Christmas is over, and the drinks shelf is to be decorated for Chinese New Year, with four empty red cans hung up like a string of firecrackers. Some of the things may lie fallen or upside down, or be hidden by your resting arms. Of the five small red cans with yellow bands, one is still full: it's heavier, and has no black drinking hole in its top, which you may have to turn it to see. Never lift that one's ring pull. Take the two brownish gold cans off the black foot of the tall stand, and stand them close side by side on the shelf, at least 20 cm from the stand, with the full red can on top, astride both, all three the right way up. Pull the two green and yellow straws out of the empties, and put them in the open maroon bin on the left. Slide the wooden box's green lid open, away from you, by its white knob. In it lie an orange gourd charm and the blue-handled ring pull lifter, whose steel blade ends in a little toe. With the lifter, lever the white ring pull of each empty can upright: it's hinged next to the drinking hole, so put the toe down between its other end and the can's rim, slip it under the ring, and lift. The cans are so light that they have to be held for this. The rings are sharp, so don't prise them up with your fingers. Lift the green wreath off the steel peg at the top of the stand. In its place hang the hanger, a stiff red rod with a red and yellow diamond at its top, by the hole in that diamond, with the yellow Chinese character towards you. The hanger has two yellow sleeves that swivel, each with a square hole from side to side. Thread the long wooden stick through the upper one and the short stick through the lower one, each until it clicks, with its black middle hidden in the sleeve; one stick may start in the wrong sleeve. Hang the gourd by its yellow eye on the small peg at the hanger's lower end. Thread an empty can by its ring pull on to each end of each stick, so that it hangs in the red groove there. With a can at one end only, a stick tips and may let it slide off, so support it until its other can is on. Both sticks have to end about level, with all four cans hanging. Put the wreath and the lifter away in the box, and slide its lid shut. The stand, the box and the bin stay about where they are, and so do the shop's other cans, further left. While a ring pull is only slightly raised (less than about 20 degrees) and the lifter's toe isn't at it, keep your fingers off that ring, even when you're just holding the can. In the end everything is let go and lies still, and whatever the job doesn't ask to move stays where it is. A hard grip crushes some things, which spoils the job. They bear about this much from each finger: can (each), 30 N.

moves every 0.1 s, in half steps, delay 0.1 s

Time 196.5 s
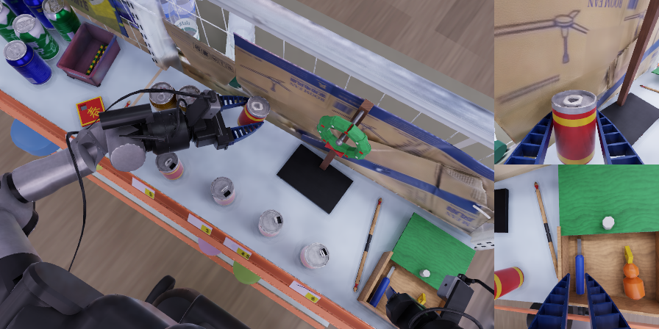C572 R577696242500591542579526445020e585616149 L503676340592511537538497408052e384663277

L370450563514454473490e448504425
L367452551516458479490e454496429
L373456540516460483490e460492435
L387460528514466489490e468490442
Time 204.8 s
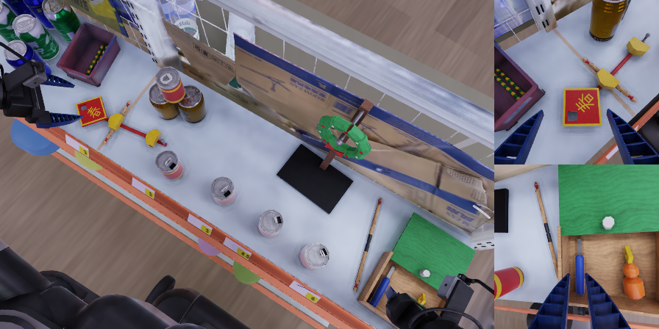C572 R577696242500591542579526445020e585616149 L399696351565572524535500406084e383614286

L505512502e505504506
L523544502502502499500e516512519
L537576493e523522529
L528576484496498500500e518522523
L509540487e507510510
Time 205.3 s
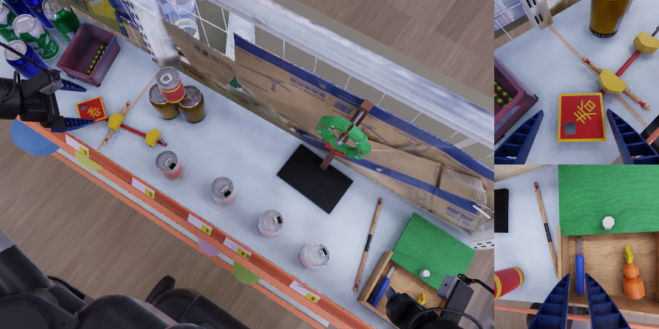C572 R577696242500591542579526445020e585616149 L404707351565572525535500406084e385616288

L503510496
hold
hold
hold
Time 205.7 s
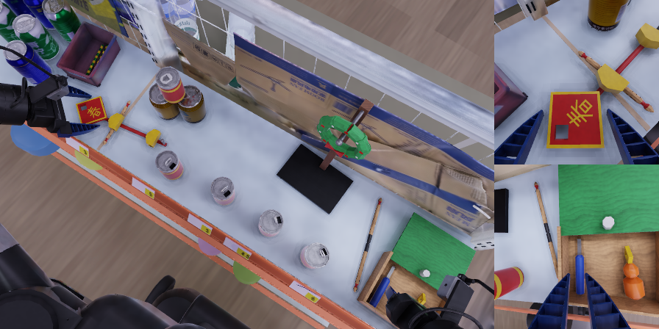C572 R577696242500591542579526445020e585616149 L405708351565572524536500407084e386617289

L500500500500500500460
L499500498500500500460
L500500500500500500460
L500500500500500500460
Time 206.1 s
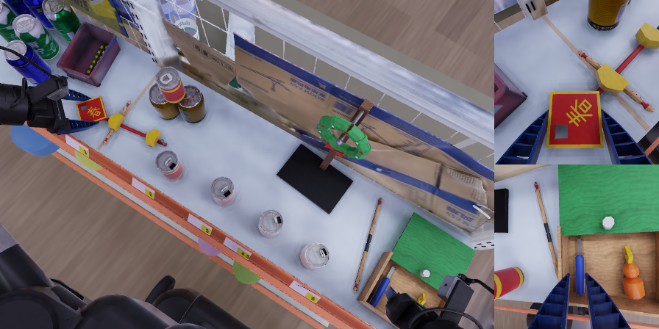C572 R577696242500591542579526445020e585616149 L405708350565572524536499407065e386617289

L500500500500500500460
L500500500500500500460
L500488500
L500476500
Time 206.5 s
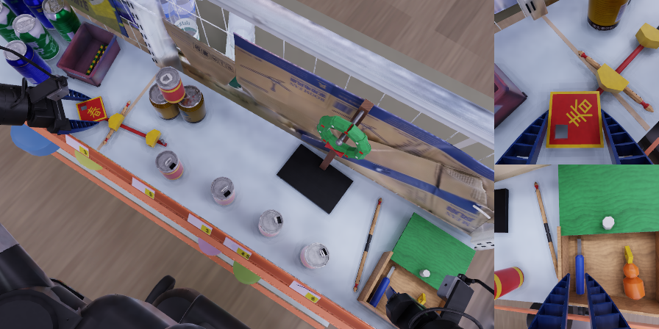C572 R577696242500591542579526445020e585616149 L405708350565572524535499406065e385616289

L501466502
L502478504
L504490505
hold
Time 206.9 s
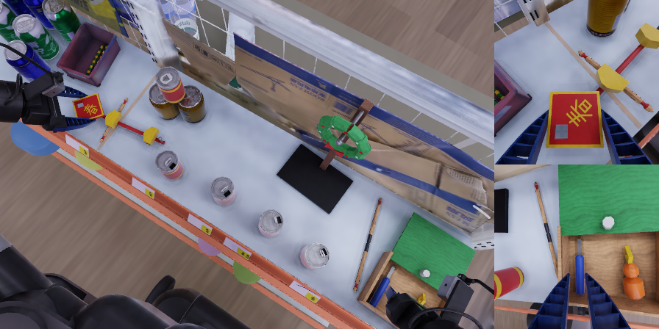C572 R577696242500591542579526445020e585616149 L405704350565572524536499407065e384614287

hold
hold
hold
L508490498501502497490e496498495
L528466498504506489490e486494485
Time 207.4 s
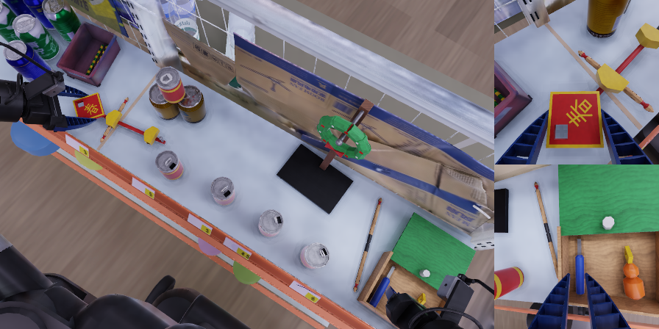C572 R577696242500591542579526445020e585616149 L405703350565572524535499406065e383614285

L555434498506510479490e476494474
L572406496507514472490e469494464
L574392493510516471490e465500459
L564390489512518474490e463506456
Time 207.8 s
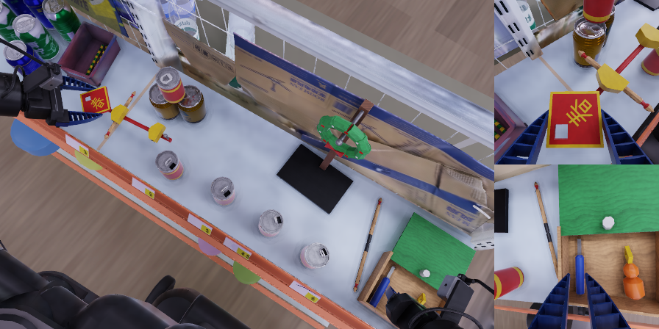C572 R577696242500591542579526445020e585616149 L417687348578559520526498404065e378614280

L550402484513516480490e466512458
L542418491514514484490e473516467
L523446493511508490490e483510479
L509476500505504496490e494504492
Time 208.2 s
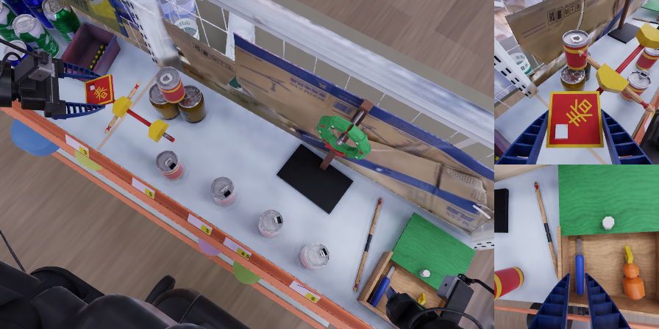C572 R577696242500591542579526445020e585616149 L425672346585549516517503402065e373615274

L502494499
hold
hold
hold
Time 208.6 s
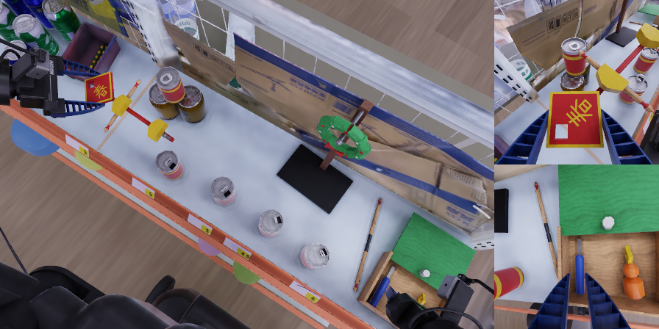C572 R577696242500591542579526445020e585616149 L425671346586549516516503401065e372616273

hold
L509498500503502501490e500500500
L535494499511512504490e503498505
L566490495520526510490e508494512
L600478491532538516490e515490517
L623464487546546518490e519484520
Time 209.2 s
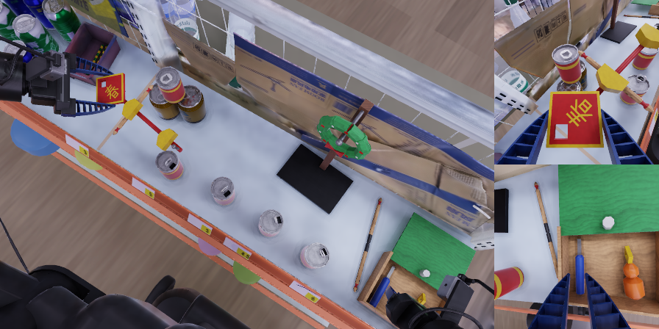C572 R577696242500591542579526445020e585616149 L437670345584554509500517401065e374615275

L638448482561554519490e521478521
L646436476572558521490e524476522
L651418471583560520490e525474519
L651400462593562517490e526472516
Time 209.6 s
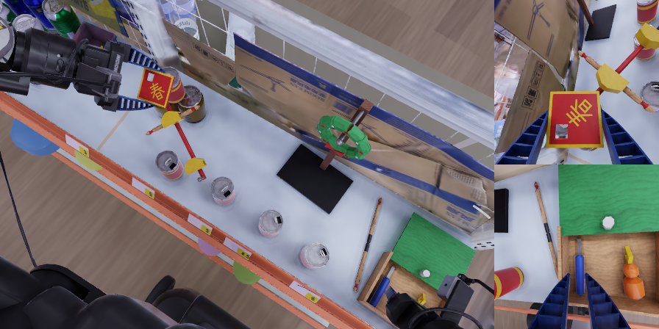C572 R577696242500591542579526445020e585616149 L465659341577563507459558429065e378610279

L645386452597560513490e525470515
L635380439597558506490e522470509
L622380427592554502490e521470506
L606390420584548499490e518470500
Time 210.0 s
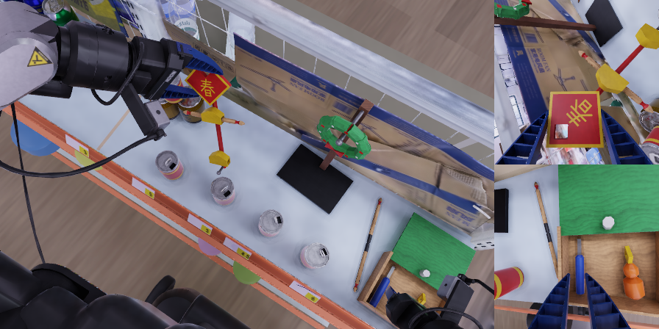C572 R577696242500591542579526445020e585616149 L492635330578559518439580501065e382604281

L583406420572540498490e513474498
L558430432555530498490e509480496
L534458457532518498490e505488497
L514484482513508498490e502496499
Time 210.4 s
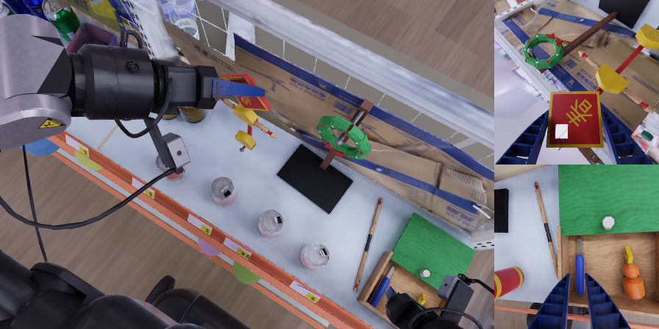C572 R577696242500591542579526445020e585616149 L505621317584550522446572544065e385600281

L503498496
hold
hold
hold
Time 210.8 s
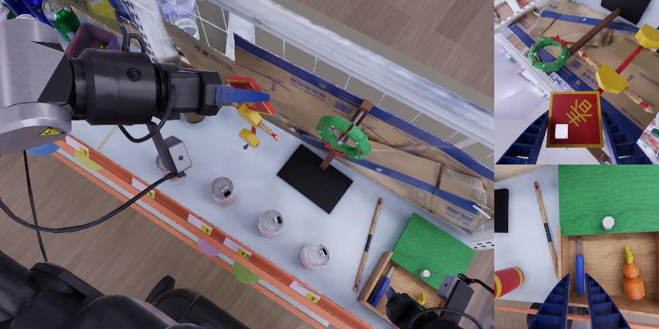C572 R577696242500591542579526445020e585615149 L505620316584549522446571546065e385600281

R508500494496500497500e499490503
R528502475487502491500e499466512
R549502454472502484500e498438528
R558498441462500481500e498420550
R556492442456496479500e497412571
